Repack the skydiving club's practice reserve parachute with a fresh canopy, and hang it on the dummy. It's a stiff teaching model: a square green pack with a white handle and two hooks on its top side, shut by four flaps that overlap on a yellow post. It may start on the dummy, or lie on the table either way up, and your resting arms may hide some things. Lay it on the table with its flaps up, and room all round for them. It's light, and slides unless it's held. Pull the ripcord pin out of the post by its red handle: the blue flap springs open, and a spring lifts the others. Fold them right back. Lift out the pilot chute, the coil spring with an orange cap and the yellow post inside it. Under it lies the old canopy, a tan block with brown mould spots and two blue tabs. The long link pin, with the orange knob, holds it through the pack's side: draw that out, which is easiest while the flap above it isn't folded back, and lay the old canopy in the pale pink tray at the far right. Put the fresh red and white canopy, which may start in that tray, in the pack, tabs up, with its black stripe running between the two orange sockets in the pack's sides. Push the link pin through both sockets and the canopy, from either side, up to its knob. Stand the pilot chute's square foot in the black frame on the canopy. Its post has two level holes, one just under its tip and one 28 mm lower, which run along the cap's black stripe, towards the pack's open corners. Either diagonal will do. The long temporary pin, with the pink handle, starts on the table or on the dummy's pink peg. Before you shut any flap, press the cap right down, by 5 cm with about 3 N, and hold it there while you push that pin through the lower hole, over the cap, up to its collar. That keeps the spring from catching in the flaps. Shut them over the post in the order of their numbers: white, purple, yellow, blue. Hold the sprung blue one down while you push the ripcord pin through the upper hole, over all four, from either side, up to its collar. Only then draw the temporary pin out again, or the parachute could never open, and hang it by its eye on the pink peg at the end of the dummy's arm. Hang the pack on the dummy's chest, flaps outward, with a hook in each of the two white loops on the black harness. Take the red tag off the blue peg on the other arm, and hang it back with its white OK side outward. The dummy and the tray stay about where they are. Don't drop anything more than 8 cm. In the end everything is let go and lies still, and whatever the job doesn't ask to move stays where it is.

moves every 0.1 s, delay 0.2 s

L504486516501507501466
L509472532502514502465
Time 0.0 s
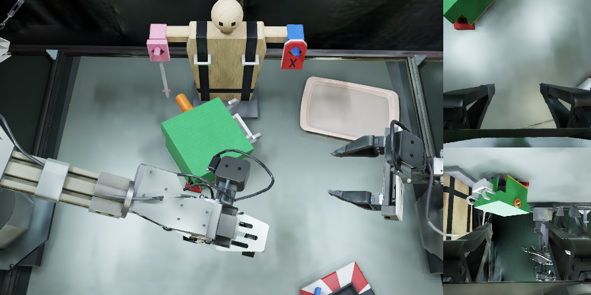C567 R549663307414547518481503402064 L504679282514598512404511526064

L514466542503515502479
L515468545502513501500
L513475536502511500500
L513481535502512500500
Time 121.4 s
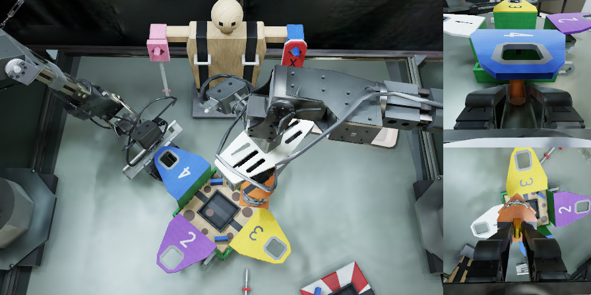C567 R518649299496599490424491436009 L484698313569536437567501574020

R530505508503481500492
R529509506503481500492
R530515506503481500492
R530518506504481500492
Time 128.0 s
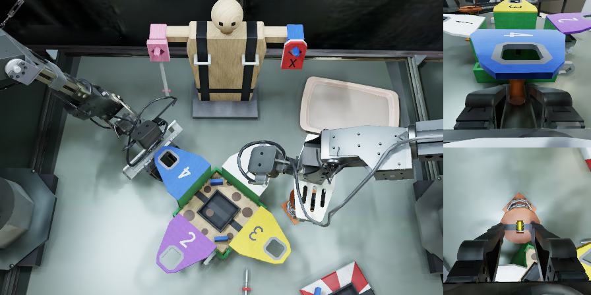C567 R542680302502600499475500403032 L484698313569536437567501574020

R460489501500512501500
R459490501500513502500
R456490499500513502500
R459491499501512501500
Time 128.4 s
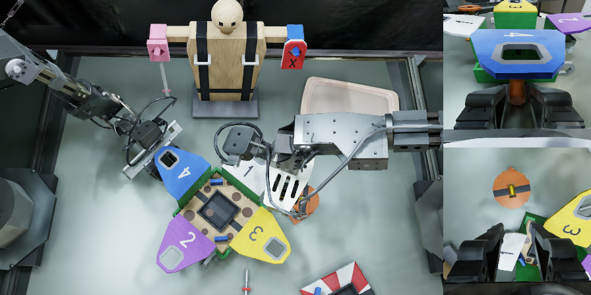C567 R530673303502600499460500408032 L484698313569536437567501574020

R459491499501511501500
R461491498500511502500
R464491499500510502500
R470491499500507502500
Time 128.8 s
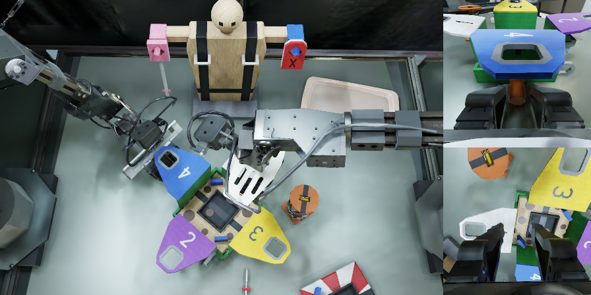C567 R517672304502600499445500417032 L484698313569536437567501574020

R479498498501504502500
R486503497501502502500
R489505496
R490503498500501503500
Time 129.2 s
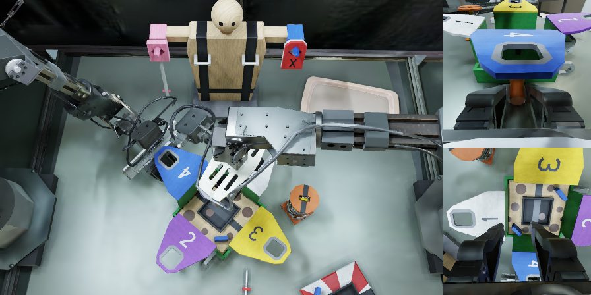C567 R509673305502600499437501422032 L484698313569536437567501574020

R491502498500501503500
R491502498
R492502499
R493503499501501502500
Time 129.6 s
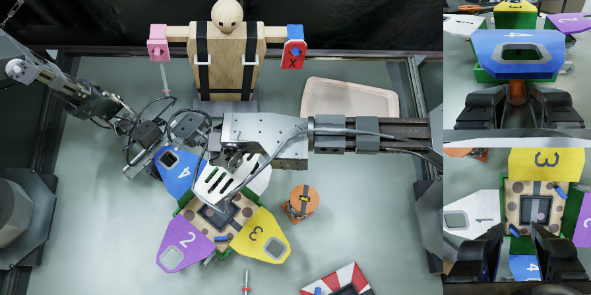C567 R507676304502600499436500423032 L484698313569536437567501574020

R493500499
R494497498
R495496498
R496495498
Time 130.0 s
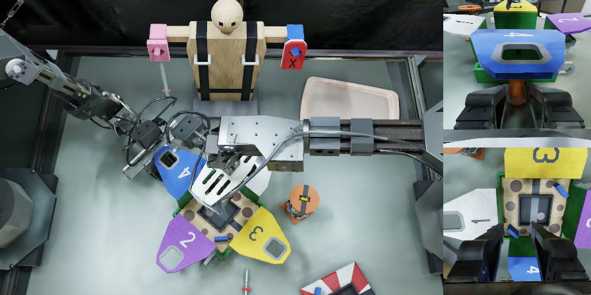C567 R506678304501600499435500424032 L484698313569536437567501574020

R496495498
R496495498
R495494498
R496495498
R496495498
R496495498
R496495498
R496495498
R496495499
R496495499
R496495499
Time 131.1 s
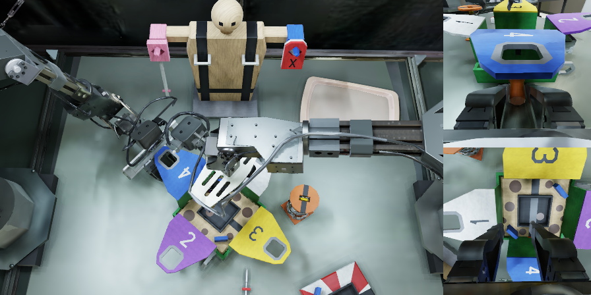C567 R506678304501600500435500424032 L484698313569536437567501574020

R496495500
R496495500
R496495499
R497495499
R496495499
R497495500
R497496499
R497496499
R497496499
R496495500
R497496499
R497496500
R498497500
R498497500
R498506500500500501486
R498515500500500501486
R500515500500500500492
